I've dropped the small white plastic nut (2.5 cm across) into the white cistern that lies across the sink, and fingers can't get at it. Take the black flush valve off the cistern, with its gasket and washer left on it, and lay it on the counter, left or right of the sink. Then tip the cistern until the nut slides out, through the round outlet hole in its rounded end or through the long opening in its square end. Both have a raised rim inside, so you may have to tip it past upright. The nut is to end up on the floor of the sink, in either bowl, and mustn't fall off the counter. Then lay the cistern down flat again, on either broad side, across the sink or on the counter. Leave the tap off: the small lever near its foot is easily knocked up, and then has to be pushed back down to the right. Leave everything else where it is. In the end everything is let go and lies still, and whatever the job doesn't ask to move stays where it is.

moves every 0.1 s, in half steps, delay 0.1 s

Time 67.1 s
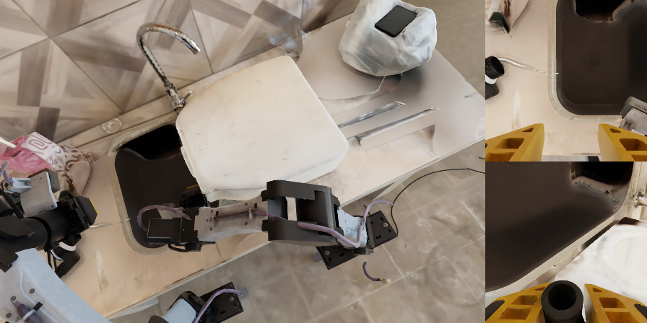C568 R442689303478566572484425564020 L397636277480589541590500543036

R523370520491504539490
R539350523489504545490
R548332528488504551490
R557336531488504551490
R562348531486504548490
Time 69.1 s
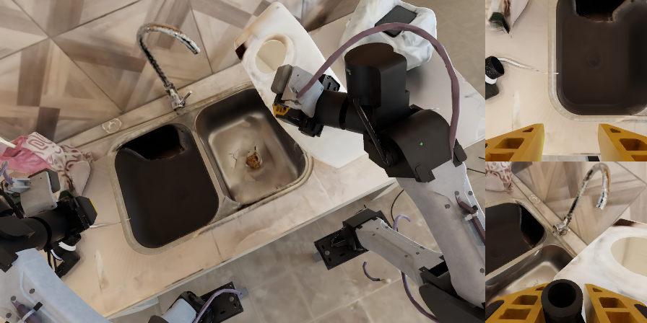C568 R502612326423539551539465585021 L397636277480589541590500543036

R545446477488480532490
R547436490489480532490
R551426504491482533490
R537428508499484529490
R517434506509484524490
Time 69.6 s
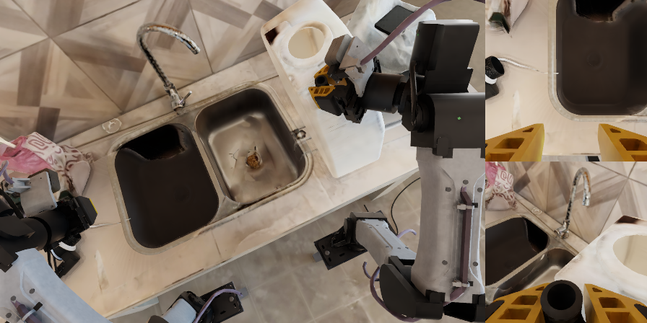C568 R518607330419534548546484587020 L397636277480589541590500543036

R503440499518484516490
R497440495522484511490
R496440492524486510490
R495442490525486508490
R495442490527486509490
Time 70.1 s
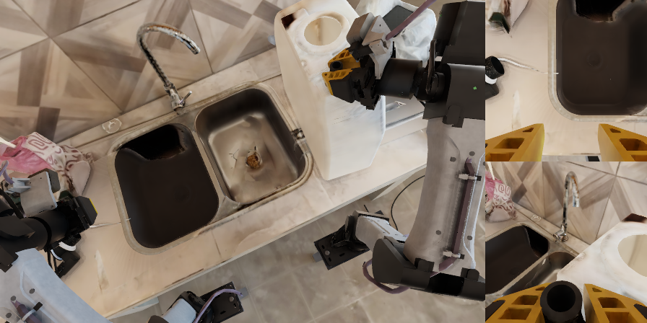C568 R523605334418532548548492587020 L397636277480589541590500543036

R497440491527486507490
R497440491527488507490
R493440489530488506490
R490442484530486504490
R489442484530486504490
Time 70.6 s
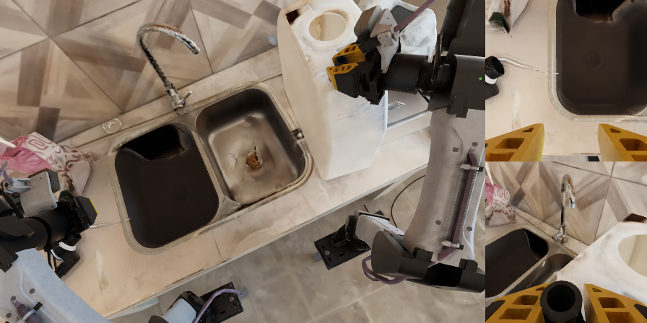C568 R524604336418531549550495587020 L397636277480589541590500543036

R487442483531486502490
R485444480531486502490
R485444480531486502490
R485444480531486502490
R486446479531486502490
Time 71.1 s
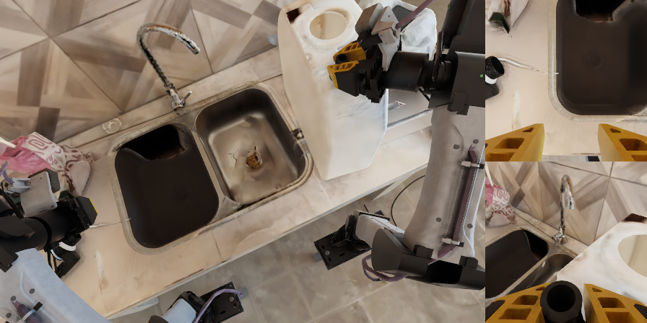C568 R525604336418531549550496587020 L397636277480589541590500543036

R485448476531486502490
R485452476529486501490
R487458477527486500490
R488466479525488502490
R490476484519490500490
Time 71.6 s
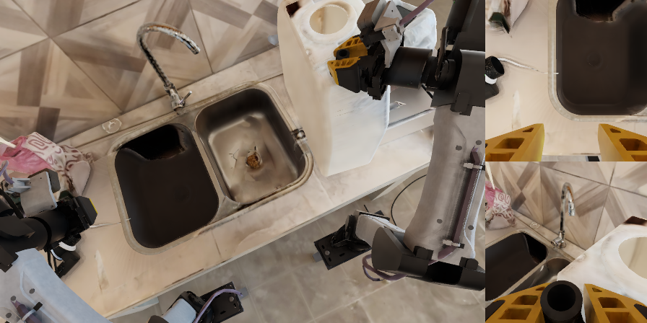C568 R524600336417527548548491587020 L397636277480589541590500543036

R494486485513494500490
R496494488506498500490
R499500491
R501504498
R503508503
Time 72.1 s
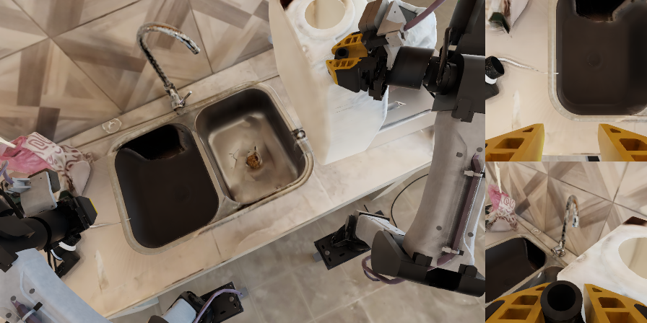C568 R523596333415523547544484588020 L397636277480589541590500543036

R504510508
R503510509
R503510509
R504510508
R504512508
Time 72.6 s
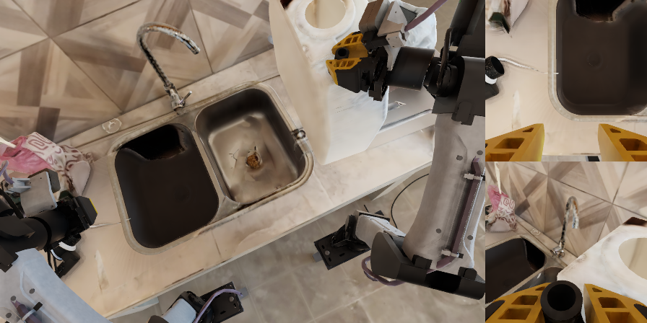C568 R523596333415522547545483588020 L397636277480589541590500543036

R502512507
R503510505
R501504504
hold
hold
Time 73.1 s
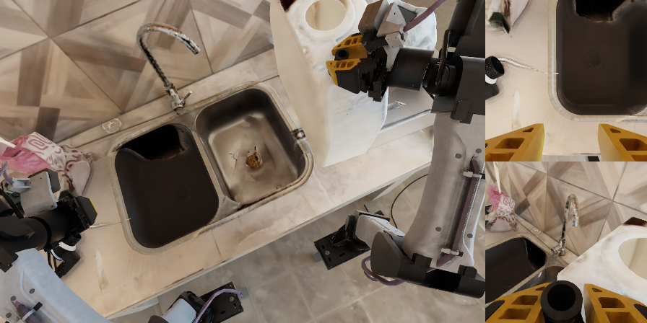C568 R523597333415523547545485588020 L397636277480589541590500543036

hold
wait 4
R489488507499508504490
R477476511498514508490
R456478498492520512490
R440482476484524518490
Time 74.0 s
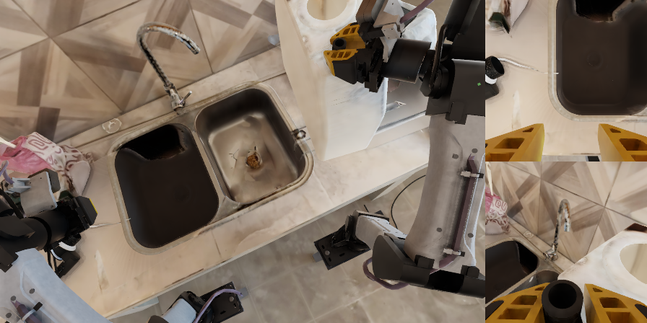C568 R521594338416520551547480586021 L397636277480589541590500543036

R431478459477522524490
R435476460474522529490
R447478476476524528490
R467474485479522533490
R484468491482522536490
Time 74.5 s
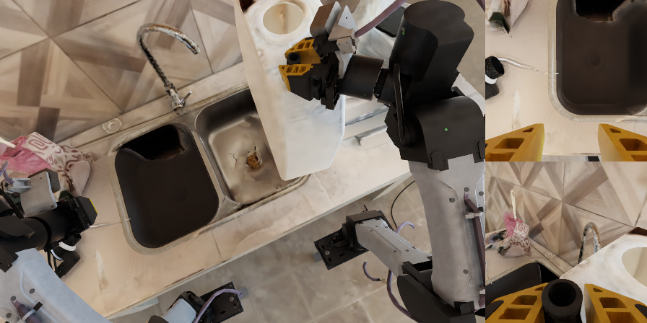C568 R502589326410511542542493591021 L397636277480589541590500543036

R524464510484528541490
R554462522485532546490
R576476531484534548490
R588492539480534548490
R588510546474534546490
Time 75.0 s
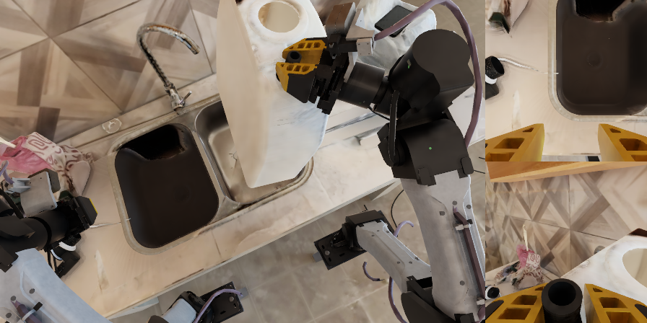C568 R504585324410491542542504591021 L397636277480589541590500543036

R584522553466532546490
R574530556461532542490
R567530560460532539490
R554512553465532535490
R546490547475534532490
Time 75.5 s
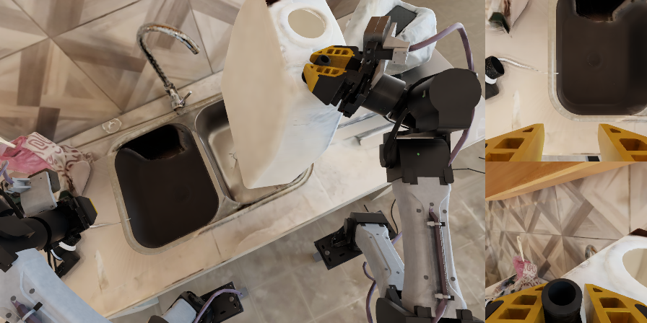C568 R514593328412484545543515589021 L397636277480589541590500543036

R536482543482536522490
R531486546484538511490
R525482546488538498490
R519466540497534491490
R514442528514526482490
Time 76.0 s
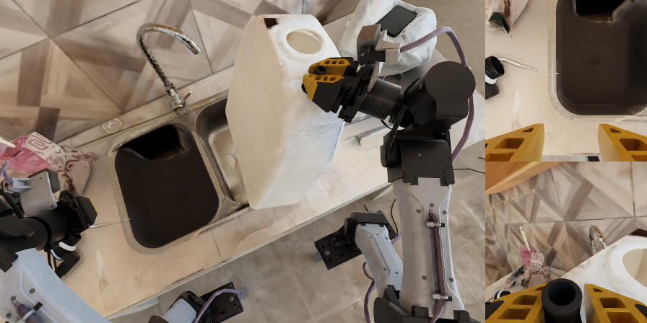C568 R513599328411494545542526587021 L397636277480589541590500543036

R507432517528518473490
R513446517533514469490
R520470521535510465490
R529496528526510466490
R536512533521510467490
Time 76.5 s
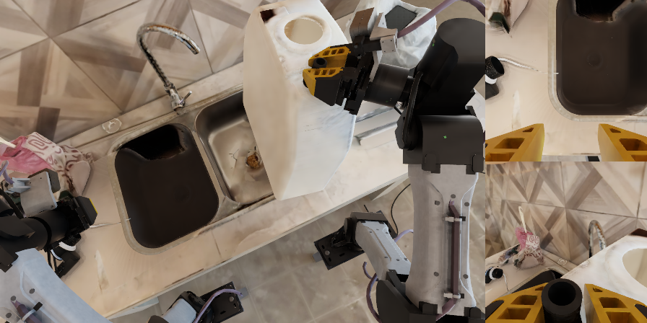C568 R513594327409506541541508591021 L397636277480589541590500543036

R538514531519510468490
R536510526521508467490
R534504519524504466490
R534506518524502466490
R534502524520504471490
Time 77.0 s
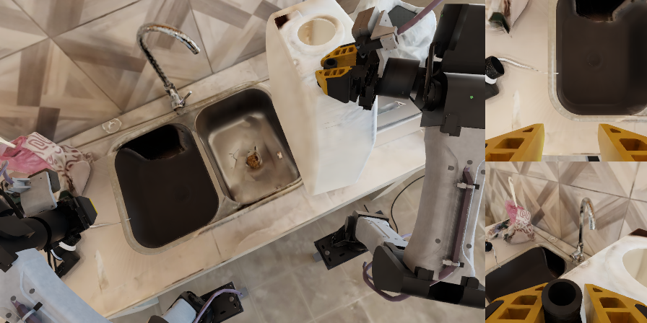C568 R519599330411521541542500591021 L397636277480589541590500543036

R532496531521504475490
R523502533514504482490
R510508527509502486490
R503514511504502495490
R499514502
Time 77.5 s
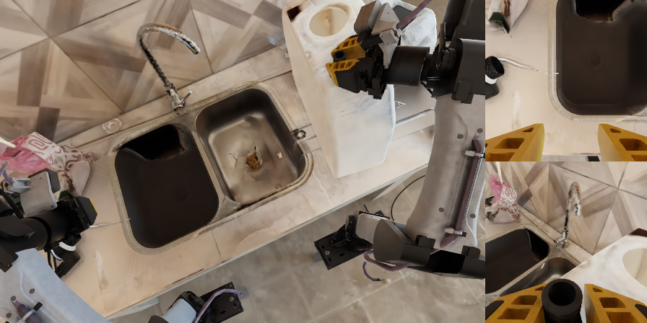C568 R524601336415529545543487589021 L397636277480589541590500543036

R499520496
R496516486493500502490
R494514481493500502490
R494512479
R496518480
